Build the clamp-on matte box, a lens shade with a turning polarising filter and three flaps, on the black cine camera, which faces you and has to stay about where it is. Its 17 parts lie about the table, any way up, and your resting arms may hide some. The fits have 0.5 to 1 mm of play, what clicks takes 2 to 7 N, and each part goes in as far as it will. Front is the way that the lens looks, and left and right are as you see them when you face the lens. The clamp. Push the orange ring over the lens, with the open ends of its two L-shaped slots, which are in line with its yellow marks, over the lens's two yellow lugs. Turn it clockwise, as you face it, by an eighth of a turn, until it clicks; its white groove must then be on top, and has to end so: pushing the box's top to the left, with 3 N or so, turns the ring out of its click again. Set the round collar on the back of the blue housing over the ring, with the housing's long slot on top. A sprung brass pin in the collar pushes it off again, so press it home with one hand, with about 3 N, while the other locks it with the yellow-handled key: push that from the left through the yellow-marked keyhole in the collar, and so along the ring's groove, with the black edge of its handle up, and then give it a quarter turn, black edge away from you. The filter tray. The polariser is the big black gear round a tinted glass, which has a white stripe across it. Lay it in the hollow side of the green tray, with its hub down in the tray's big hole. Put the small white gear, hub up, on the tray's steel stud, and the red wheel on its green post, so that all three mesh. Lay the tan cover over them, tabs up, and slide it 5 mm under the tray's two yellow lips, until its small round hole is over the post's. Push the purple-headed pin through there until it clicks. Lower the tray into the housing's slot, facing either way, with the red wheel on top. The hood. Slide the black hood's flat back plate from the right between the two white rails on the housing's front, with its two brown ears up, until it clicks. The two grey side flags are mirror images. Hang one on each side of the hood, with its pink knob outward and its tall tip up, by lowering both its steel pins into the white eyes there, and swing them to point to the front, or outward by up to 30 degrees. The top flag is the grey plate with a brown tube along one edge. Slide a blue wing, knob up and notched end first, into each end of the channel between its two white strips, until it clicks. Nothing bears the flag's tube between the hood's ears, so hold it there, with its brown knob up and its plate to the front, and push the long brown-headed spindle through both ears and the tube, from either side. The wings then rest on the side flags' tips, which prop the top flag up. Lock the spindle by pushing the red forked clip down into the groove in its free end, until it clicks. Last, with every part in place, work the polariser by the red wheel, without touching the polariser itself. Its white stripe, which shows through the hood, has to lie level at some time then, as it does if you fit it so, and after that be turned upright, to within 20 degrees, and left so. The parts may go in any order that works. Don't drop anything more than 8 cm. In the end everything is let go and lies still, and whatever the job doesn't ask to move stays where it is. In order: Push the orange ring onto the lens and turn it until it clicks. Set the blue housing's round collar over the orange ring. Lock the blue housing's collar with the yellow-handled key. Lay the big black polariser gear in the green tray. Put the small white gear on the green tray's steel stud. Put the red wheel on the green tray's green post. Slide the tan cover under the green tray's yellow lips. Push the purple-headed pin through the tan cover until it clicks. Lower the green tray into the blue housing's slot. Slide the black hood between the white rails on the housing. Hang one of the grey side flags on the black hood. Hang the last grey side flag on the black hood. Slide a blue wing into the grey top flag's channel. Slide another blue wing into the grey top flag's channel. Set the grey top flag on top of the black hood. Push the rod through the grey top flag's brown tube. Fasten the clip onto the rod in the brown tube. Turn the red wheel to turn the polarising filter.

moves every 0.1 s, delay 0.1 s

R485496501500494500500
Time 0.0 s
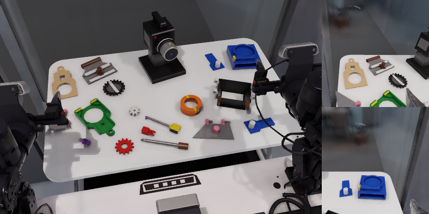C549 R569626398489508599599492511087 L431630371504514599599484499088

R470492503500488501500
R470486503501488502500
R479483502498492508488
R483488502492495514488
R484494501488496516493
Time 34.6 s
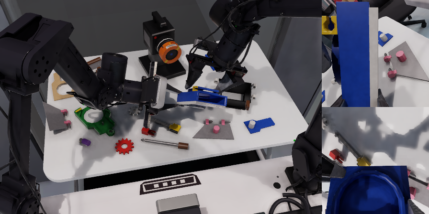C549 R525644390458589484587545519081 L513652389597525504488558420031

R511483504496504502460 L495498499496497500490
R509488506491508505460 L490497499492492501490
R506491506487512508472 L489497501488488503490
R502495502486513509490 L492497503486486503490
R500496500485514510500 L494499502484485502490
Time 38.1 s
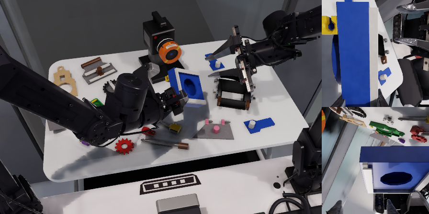C549 R528633399405532498517544412040 L512641378567541562565427479031

L507498505501499501490
L506498506
L506498506
L506498506502499500490
L504498506
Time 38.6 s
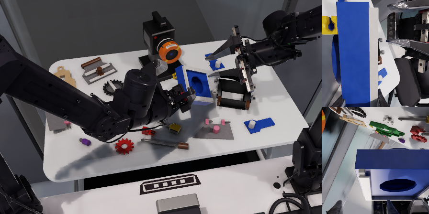C549 R528633399405532498517544412040 L516640379568542561565427479031

L502498505
L501497505
L500497505
L500497505
L500497505
L500497505
L500498504
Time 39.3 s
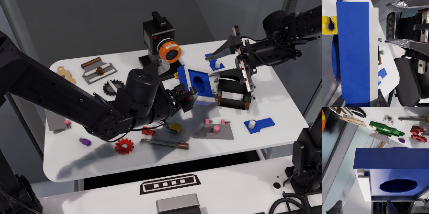C549 R528633399405532498517544412040 L517640380567542561565427478031

L500498503
L500499501
hold
hold
hold
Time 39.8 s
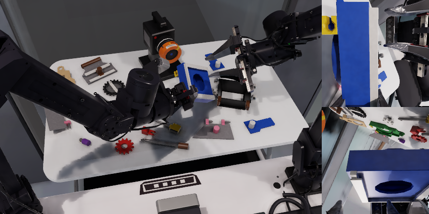C549 R528633399405532498517544412040 L517640380567541562565427478031

hold
R492503501
R486505502
R484505503
R490505504
R492505504
R493505504
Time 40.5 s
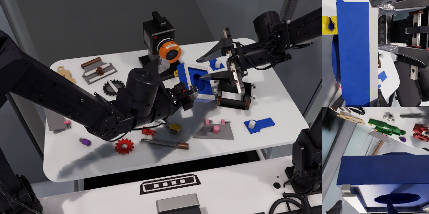C549 R522634398405531497517544412040 L517640380567541562565427478031

R493505503
R493505503
R496505503
R496505503
R495506503
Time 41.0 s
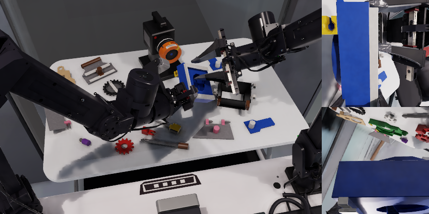C549 R519635398405531497517544412040 L517640380567541562565427478031

R495505503
R498504504501501498476
R500503503501501498476
R501503503501502498487
R501503503501502498489
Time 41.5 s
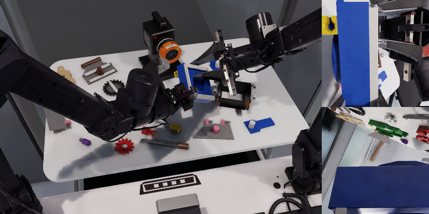C549 R518636399405531497517544412028 L517640380567541562565427478031

R500503503501501498489
R500503503501501498489
R501502503
R501502503
R500502502
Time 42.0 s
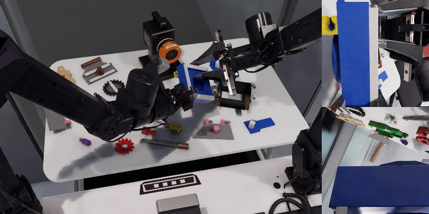C549 R518636399405532497517544412027 L517640380566541563565427478031

R500502501
hold
L501499500500501500514
L500499500500500500511
L501499500500501500507
R499497498
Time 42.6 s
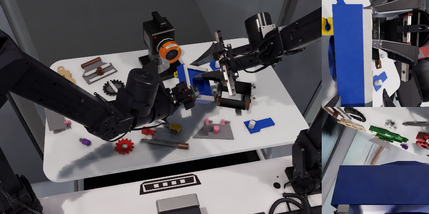C549 R518637400406535499517544412027 L517640381566541563565427478041

R499497498
R500497498
R500497498 L492496492
R499497498 L484492485
R506497501504502501490 L477490479
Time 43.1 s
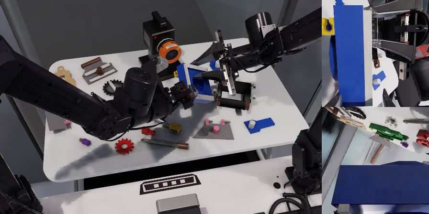C549 R518636399406533498517544412027 L516638379567539562564427477041

R512495504509504500490 L474492476
R512494506510504500490 L477497481498499503500
R511492509514504499490 L488509492494492507500
R511491512518506499490 L497520500490486510500
R511489515521507499490 L500523504489482511500
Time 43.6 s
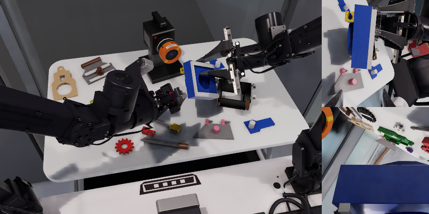C549 R522634401406532508512556418027 L509633371565542563566427480041

R511489517522507499490 L498523505489481511500
R511489518522507499490 L497523505489481512500
R510488518522507499490 L496523504489481512500
R509487519522507499490 L495523503490480512500
R510486519522507499490 L495522503490480512500
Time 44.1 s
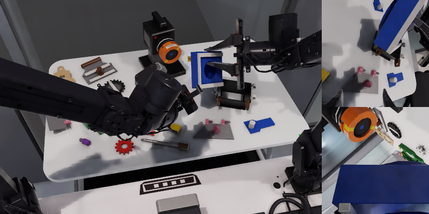C549 R527631408408528527506579438027 L512640373541560569577437509041

R510486520522508499490 L494522503490481512500
R510486520523508499490 L493521503491481513500
R509486520523508499490 L492521502491481513500
R510486520523508499490 L491520502491481513500
R510486520523508500490 L490520502491481514500
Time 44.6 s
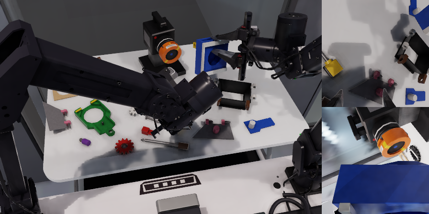C549 R531626415411517543501594465027 L515647375513575565579452539041

R510485520523509500490 L490519501491481514500
R510484519524509499490 L489518501492482514500
R510483519524509499490 L488517501492482514500
R507487513516507500490 L488517501492482514500
R505490508509505500490 L487517501491482514500
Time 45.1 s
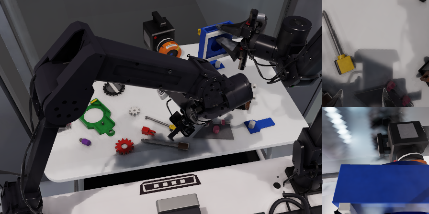C549 R534622422416502554500600495027 L517654377485583553571471565041

R503494504504503500490 L486511498494488511500
R503496504503503500490 L485509498494490511500
R503496504503503500490 L488509499494490510500
R503496504503503500490 L487511499494489511500
R502497503 L486507498496493509500
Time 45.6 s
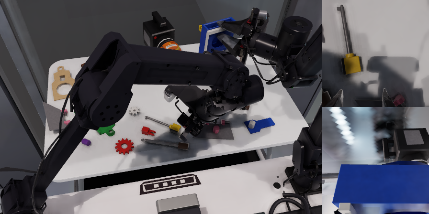C549 R535621423417500556499600500027 L517659378468586540559485579041

R501498502 L487505498496494509500
L488505499496492509500
L485508499495491510500
L484507498495492510500
L486503498496495508500
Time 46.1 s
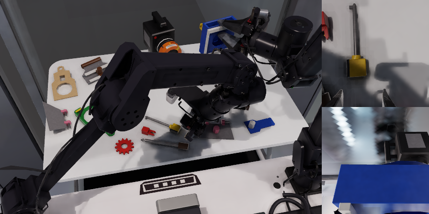C549 R535620424418499557500600501027 L516663378459586530550494586041

L488501498498498507500
L489499498499499506500
L490500498499499506500
L490500498499500506500
L489500498499500505500
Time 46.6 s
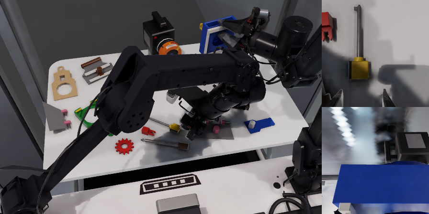C549 R535620424418499557500600501027 L515663378456586527547497588041

L492500499500500504500
L495498501
L498498501
hold
hold
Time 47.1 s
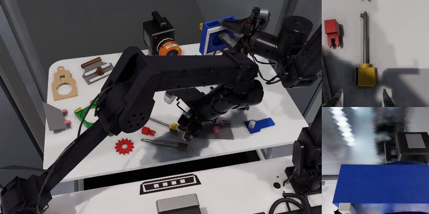C549 R535620424418499557500600501027 L513663378452584526547499588041

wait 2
L497507502503500504500
L494513504505500508500
L493517503505499509500
L495511501503499506500
L496507502502500503500
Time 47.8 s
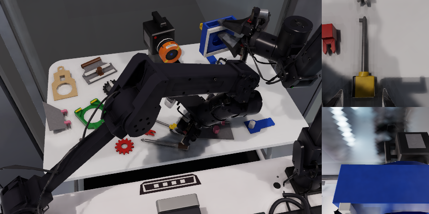C549 R535620424418499557500600501027 L511668379445578530547499588041

L496506503
L496508503
L496507503
L498503503
L499502503
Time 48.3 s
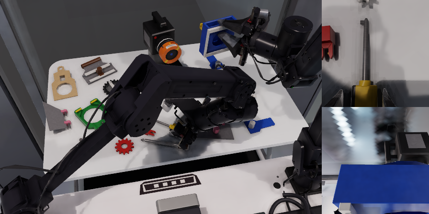C549 R535620424418499557500600501027 L508671380443576531546499589041

L498502504
L498502503
L499500502500500499473
L501498501500501499473
L501498501500501499485
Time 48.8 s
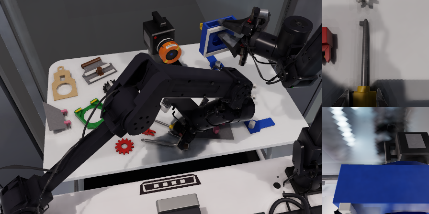C549 R535620424418499557500600501027 L507673380443576531546499589028

L501499501500501499489
L501499501500500499489
L501499501500500500489
hold
hold
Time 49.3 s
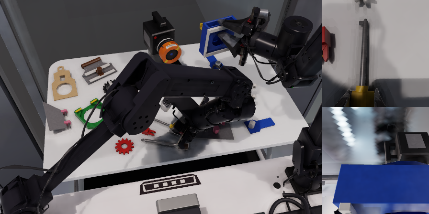C549 R535620424418499557500600501027 L508672381444577531547498588026

hold
hold
L498492500497505499490
L497484501494509497490
L497481505491514494490
